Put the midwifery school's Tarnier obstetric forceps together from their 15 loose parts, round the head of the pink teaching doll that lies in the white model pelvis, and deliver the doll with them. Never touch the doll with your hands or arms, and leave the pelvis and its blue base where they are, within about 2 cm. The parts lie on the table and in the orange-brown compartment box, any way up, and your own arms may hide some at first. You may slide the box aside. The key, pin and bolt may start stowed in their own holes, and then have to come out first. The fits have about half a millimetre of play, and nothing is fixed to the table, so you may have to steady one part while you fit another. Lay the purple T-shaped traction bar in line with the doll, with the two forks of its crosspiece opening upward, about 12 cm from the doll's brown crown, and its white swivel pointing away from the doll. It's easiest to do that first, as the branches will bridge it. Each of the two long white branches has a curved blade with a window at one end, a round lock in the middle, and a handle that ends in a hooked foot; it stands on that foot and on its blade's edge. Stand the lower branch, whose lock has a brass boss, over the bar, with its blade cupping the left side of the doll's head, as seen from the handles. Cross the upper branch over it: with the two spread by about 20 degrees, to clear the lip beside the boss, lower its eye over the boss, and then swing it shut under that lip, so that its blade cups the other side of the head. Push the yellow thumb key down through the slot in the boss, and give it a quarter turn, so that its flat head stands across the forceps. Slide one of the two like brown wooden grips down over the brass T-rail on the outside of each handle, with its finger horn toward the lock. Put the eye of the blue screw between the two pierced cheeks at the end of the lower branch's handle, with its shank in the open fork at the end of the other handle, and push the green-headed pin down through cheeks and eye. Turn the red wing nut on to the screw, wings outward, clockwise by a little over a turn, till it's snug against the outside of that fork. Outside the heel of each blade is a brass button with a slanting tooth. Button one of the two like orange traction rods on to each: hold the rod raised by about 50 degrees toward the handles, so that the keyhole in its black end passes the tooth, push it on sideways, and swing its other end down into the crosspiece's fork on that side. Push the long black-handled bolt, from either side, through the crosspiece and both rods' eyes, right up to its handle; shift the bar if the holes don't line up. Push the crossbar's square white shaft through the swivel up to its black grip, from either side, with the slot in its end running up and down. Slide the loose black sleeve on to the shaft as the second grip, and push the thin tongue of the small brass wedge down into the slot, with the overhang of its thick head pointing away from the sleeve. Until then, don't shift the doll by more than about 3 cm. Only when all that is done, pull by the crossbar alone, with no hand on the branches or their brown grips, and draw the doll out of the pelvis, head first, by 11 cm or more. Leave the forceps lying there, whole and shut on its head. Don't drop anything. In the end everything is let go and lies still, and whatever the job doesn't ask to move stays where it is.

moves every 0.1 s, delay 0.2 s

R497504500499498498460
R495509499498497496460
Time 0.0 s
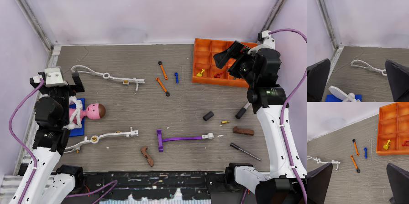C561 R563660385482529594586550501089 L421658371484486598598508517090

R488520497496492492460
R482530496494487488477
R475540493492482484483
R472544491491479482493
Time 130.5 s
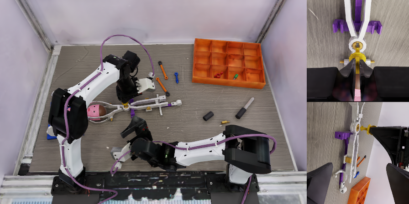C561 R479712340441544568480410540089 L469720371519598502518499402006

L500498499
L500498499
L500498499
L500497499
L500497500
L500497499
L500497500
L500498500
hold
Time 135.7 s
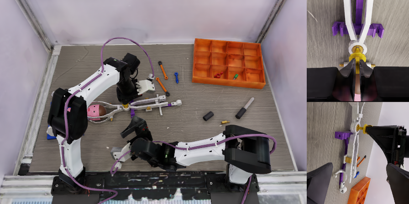C561 R479712340441544568480410540089 L470723371519598503518500402006

L500503500
L500503500
L500503500
L500503500
L500502500
L500502500
L500502500
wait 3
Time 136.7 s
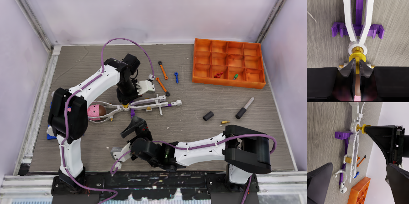C561 R479712340441544568480410540089 L470724371519598503518499402006

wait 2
L500503500
L500506500
L500506500
L500508500
L501508500
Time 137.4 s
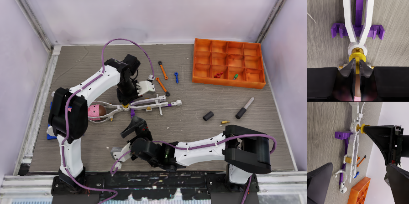C561 R479712340441544568480410540089 L470725371519598503518499402006

L501507500
L501507500500500501495
L501508500
L500507500
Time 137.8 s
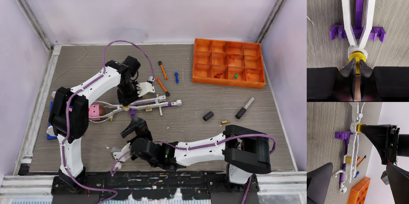C561 R479712340441544568480410540089 L470727371519598503518499402006

L500505500
L500503500
L501503500
L500503500
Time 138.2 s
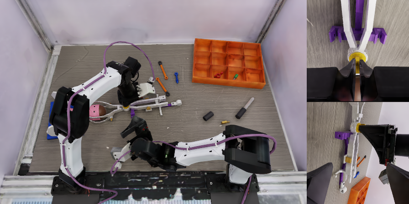C561 R479712340441544568480410540089 L470728371518598503518499402006

L500503500
L500503500
L500503500
L500503500
L500503500500492500495
L500502501499484499495
L500502502499478499495
L500502502500474499495
L500502501500473499495
L500502501499471499495
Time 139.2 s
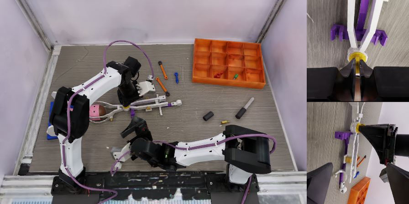C561 R479712340441544568480410540089 L470728372517598505532499405006

L500502502499471498495
L500502502499470498495
L500502502499470498495
L499502502499469498495
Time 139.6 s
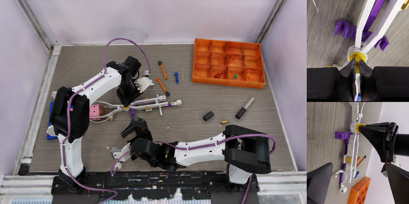C561 R479712340441544568480410540089 L470728372515598510554500416006

L499502502500469498495
L499502502500469498495
L499502502500469497495
L499502502500469497495
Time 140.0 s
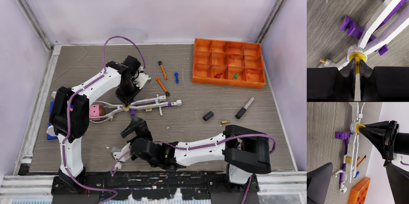C561 R479712340441544568480410540089 L470728373511598514574501433006

L498502501499469497495
L498502501500469497495
L498502501500469497495
L498502501500469498495
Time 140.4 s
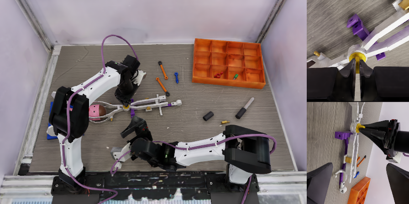C561 R479712340441544568480410540089 L469728374507598516589501455006

L498502501500469498495
L498502501500469498495
L498502501500469498495
L498502501500469498495
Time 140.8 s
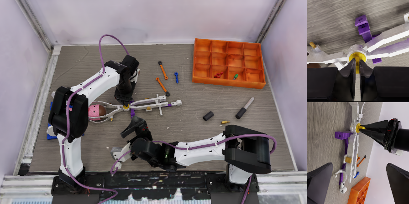C561 R479712340441544568480410540089 L469728374503598518598501479006

L498502500500469498495
L498502500500469498495
L499502500500476498495
L500502500500483498495
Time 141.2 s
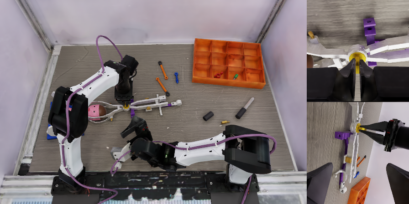C561 R479712340441544568480410540089 L468728375498598519600501505006

L500502500500490498495
L500502500500493498495
L500502500500495498495
L501502500500496498495
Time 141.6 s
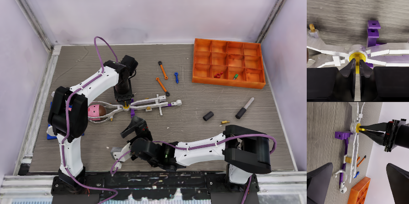C561 R479712340441544568480410540089 L468728375496598519599501516006

L501502501500497498495
L501502500500497498495
R504496496 L501502500500497498520
R507492493 L501502500500497498520
R517483485 L500502501500497498518
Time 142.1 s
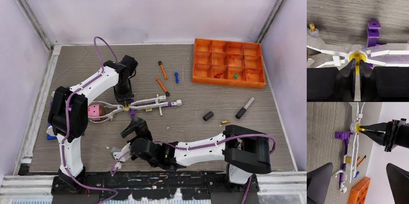C561 R479712340441544568480410540089 L468728375496598518599501517007

R526475477
R530475476
R536479478499502498500 L499498501
R541487481499503495500 L499496500
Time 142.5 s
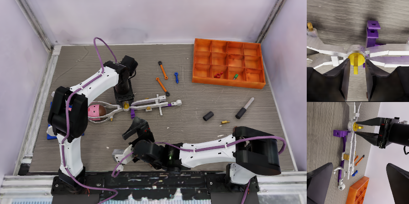C561 R481706335439542567481410539089 L468729375497598518598500519025

R546491480499503493500 L499495500
R549492481499503494500 L500489498500501500500
R551492483500503494500 L500483495499503500500
R553495485500503494500 L501478493499505500500
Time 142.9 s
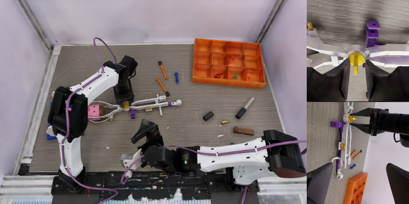C561 R491697328437541566483410540089 L468729375497598518598500519025

R555498487501503493500 L502475489498510499500
R556500489501503493500 L504472488498515499500
R556502492502504493500 L505470488498519499500
R542507496502504493500 L505468486498524498500
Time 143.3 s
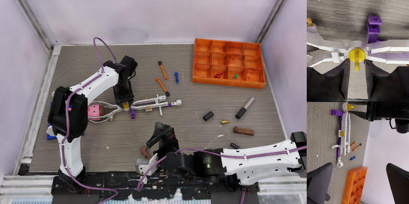C561 R502691323436541565484410540089 L468728373497599514598500517025

R528511500502504492500 L507468483498528498500
R516514503502504492500 L507471480498531497500
R511513502502503493500 L507472479498533496500
R509511502502502495500 L507475480498533496500
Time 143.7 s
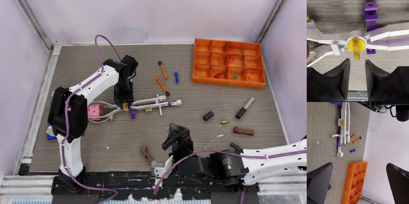C561 R512689321437541566484410540089 L469725368501600509600500497025

R508509502501502495500 L506478479497533496500
R506508501501502496500 L506482479497533495500
R504504501 L506485478497534495500
R502500500 L505487478497534494500
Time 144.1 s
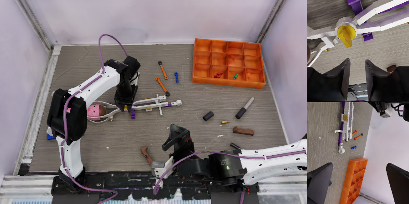C561 R514692321440543567480410540089 L471723363506600504595495471025

L505490477497534494500
L505491477497534494500
L505492477497534493500
L506491478498534492500
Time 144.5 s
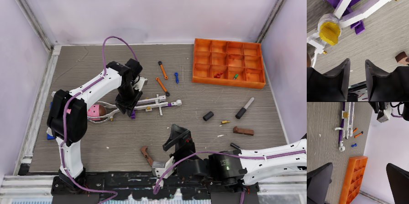C561 R515692321441543568480410540089 L472724358511599498584489446025

L506491478498533491500
L507491479499533491500
L508491480499533490500
L509492481499533489500
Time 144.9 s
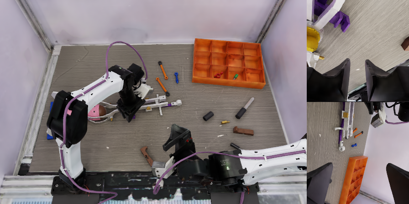C561 R515692321441543568480410540089 L473725353514599491568484429025

L510492482499533488500
L510492482499533488500
L511492482500533487500
L512492481500533486500
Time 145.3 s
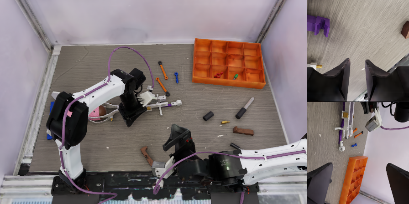C561 R515692321441543568480410540089 L474727348518597484546477414025

L512492481500533485500
L513492482500532485500
L513492482500532484500
L514492481500532484500
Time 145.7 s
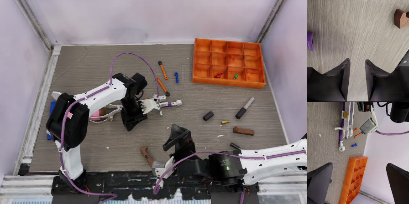C561 R515692321441543568480410540089 L475728343521595476519472406025

L514492481500531483500
L515492481501531482500
L515492480501531481500
L516491480501531481500
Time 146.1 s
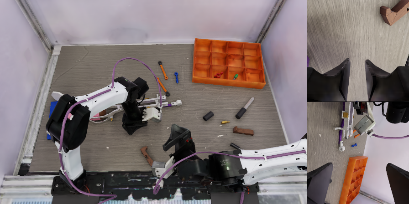C561 R515692321441543568480410540089 L477730339525592469488471405025

L517491480500530480500
L517491479500530480500
L517491478500530480500
L517490477500529479500
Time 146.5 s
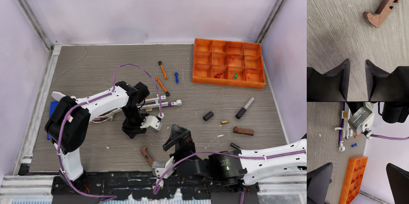C561 R515692321441543568480410540089 L479731334528588462461474412025

L518489477501529478500
L517488478500527478500
L516488479500525480500
L515487482500521482500
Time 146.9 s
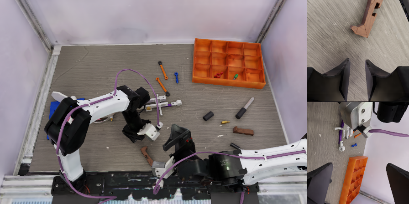C561 R515692321441543568480410540089 L481733329530584455438481424025

L512488485500516486500
L511487485500514487500
L511487485500513487500
L511487484499514486500
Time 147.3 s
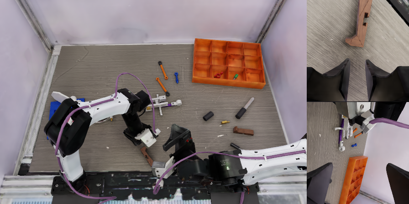C561 R515692321441543568480410540089 L483733327531581451426488433025

L511487483499514486500
L510486486499512488500
L508486487499509490500
L507486490499506492500
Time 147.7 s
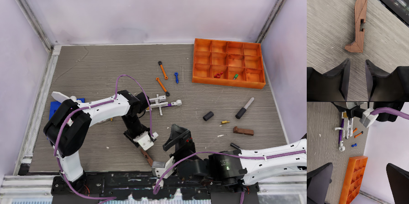C561 R515692321441543568480410540089 L485733324533579448419495442025

L506486490498504494500
L506486491498504495500
L505487491498503495500
L504488492498503496500
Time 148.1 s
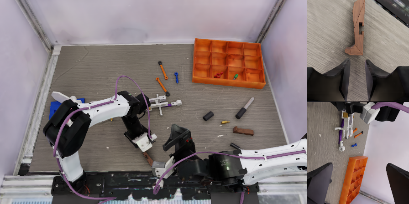C561 R515692321441543568480410540089 L485733324533578448417498444025

L502490494498502497500
L500494496
L500498498
hold
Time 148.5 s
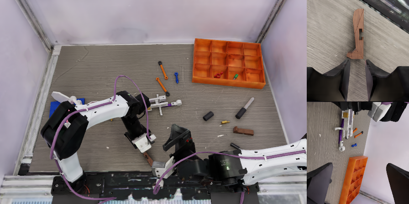C561 R515692321441543568480410540089 L486730322535576446416501446025

L501499502
L502500503
L501500502
hold
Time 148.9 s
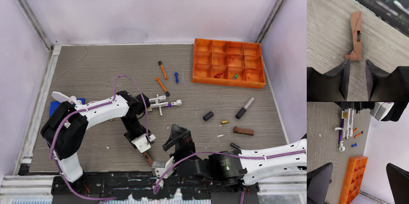C561 R515692321441543568480410540089 L486729321535576445416500446025

L500502501
L500502501
L500502501
L500502501
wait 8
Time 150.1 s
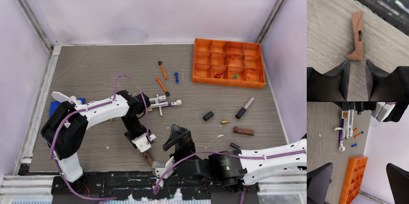C561 R515692321441543568480410540089 L486729322535576445416501446025

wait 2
L503506495501500500508
L505511490501500500508
L505513488501499500506
L501515487
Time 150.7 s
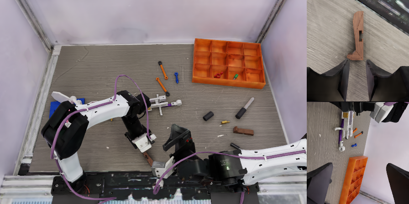C561 R515692321441543568480410540089 L488730321536576446415502447032

L501513490
L502511492
L502510492
L500508493
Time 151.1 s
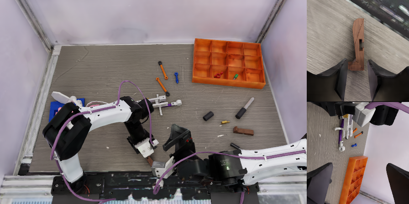C561 R515692321441543568480410540089 L489734318535577446415501447032

L499508492
L499509492
L499510491
L498508492
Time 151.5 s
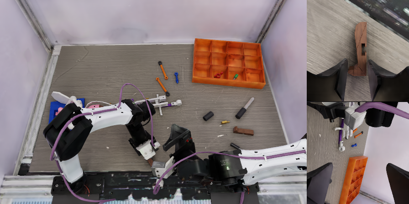C561 R515692321441543568480410540089 L491736317536577447416502446032

L497506494
L495505494
L495505494
L494505494
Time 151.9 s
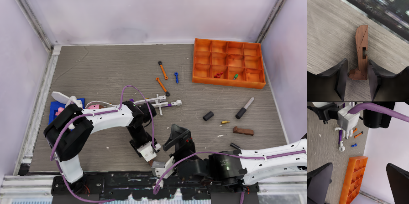C561 R515692321441543568480410540089 L491736317536577447416503446032

L494505494
L495503495
L498501497
hold
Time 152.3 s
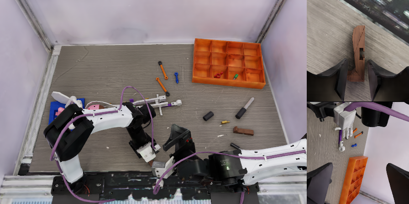C561 R515692321441543568480410540089 L490738316535577447416501446032

L500499499499500499467
L501499499499500499467
L501499499499500499480
L500499499499500500485
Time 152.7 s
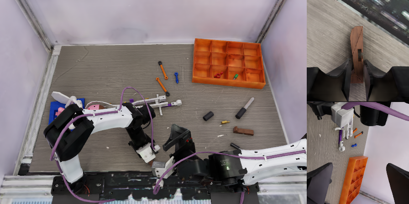C561 R514692321441543568480410540089 L490738315535577446416501446018

L500499500500500500485
L500499500500500500485
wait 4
R500493500500500500460 L500496500
R499485500500500500460 L500494500
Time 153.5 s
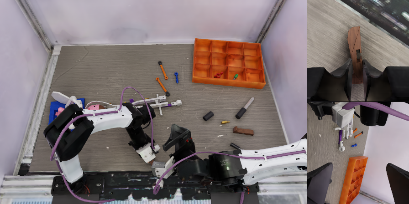C561 R514692321441543568480410540089 L490738315536576446416501446016

R499476501495502502465 L500487507501496500490
R500474502490505503492 L501481515503491500490
R502487504484509504495 L502478526505483499490
R504502505480512504500 L503476537507477498490
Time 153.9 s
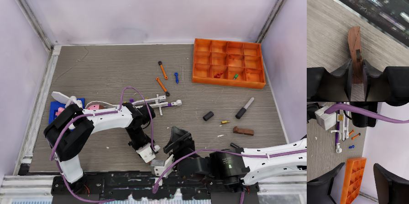C561 R512683321438542567485411542043 L489737315535576446417499445016

R507517506478514504500 L502477545508473497490
R506521504476515505500 L502481548509472498490
R505519502476516507500 L501482548509471498490
R505515501476517508500 L499483549510471498490
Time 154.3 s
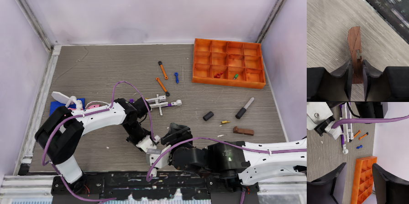C561 R511682322443550565495419558043 L489731323547577457431502428016

R505513500476517509500 L497481549510470497490
R505514500476518509500 L494481549509470497490
R505514500476519508500 L493480548508470496490
R505514499476519508500 L492479548508470496490
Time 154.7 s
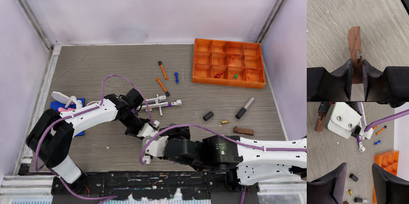C561 R510684323447558561512434574043 L489727333558577474452506412016

R505513498476520508500 L491478547508469495490
R505513498476520508500 L490476547508469494490
R505511497476520507500 L489474547508469493490
R505511497477521507500 L488472548508469492490
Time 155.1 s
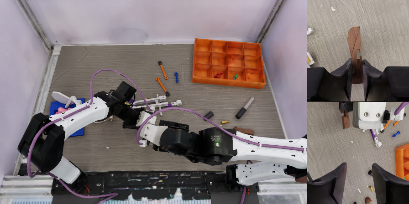C561 R509685323451566557531452582043 L487722343566575492477510403016

R505510497477521506500 L486470548508469491490
R505510496477522506500 L485468547508469490490
R505509497477522506500 L484466546509470489490
R506508496478523506500 L483464545509470488490
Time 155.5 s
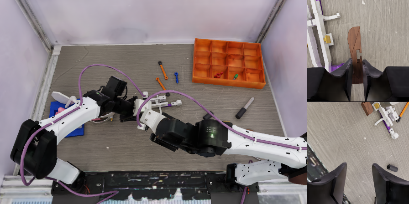C561 R508686324455573551549472583043 L484715353570570511504512401016

R506507496478523506500 L488472536508477491490
R505506496478523505500 L492479529508484494490
R505506497478523505500 L496486521507490497490
R505506497478523504500 L496490518507493499490
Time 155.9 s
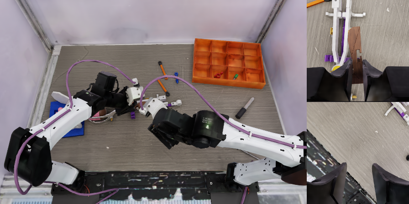C561 R507686324459579546566492575043 L481709360572564526525512404016

R505505496478524504500 L496491518508494500490
R505504496479524504500 L496491518508494500490
R505503496479524504500 L496491516507495500490
R505503497479525503500 L497492512506496499490
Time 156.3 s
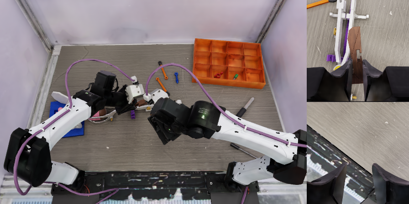C561 R506686324462583540578507562043 L481708361572563529527512405016

R505502498479525503500 L498494507504498499490
R504502498479525503500 L500495503
R505502499479525502500
R505501500479526501500
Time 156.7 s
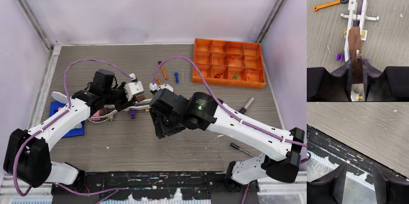C561 R504685325464588532590522538043 L480706365571561536531518407016

R506501503480526501500 L500502499
R507502505480527500500 L501501499
R509503507481527499500 L501501499
R509503510481527499500 L501501499
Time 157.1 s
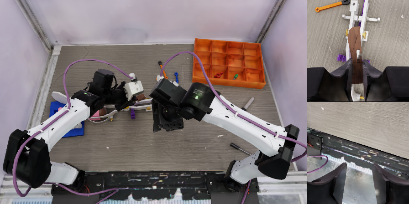C561 R503684327467590527594530516043 L480706365571561536532518407016

R510504512482528498500 L500501499
R511505514482528497500 L501501499
R513505516483529496500
R514506518484529496500
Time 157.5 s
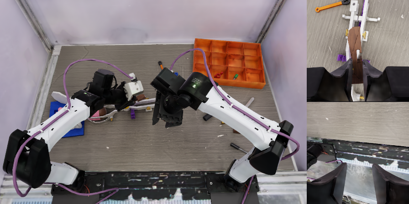C561 R504683334471593521594532485043 L480706365571561536532518407016

R516507519484529496500
R518507519484529495500
R518507520484529495500
R519508519484529495500
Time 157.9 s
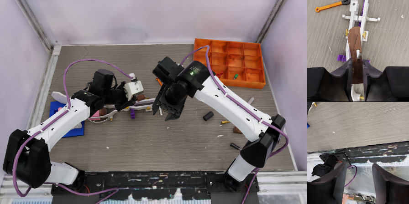C561 R505684342477596518586529458043 L480706365571561536532518407016

R519508520484529496500
R519508520484529496500
R514507525484529498500
R510507528484529499500
